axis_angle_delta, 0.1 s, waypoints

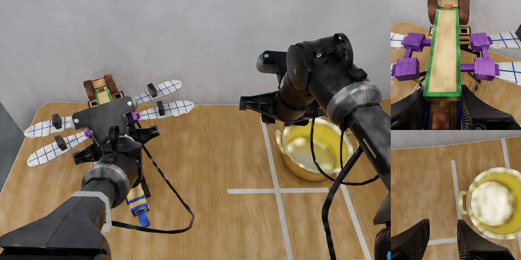R 332 -121 192, 36 -3 -93, -10 -99 -1, 31. L 336 217 128, 72 27 -63, 39 -92 5, 31. Camera -51 43 661, 60 0 -80, 0 -100 0

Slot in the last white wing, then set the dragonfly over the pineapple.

right position: 0.0 0.0 0.0; rotation: -0.40 0.74 0.53 0.8; gripper: 3.1
left position: -0.6 1.1 -0.7; rotation: 0.51 0.40 0.76 4.3; gripper: 1.8
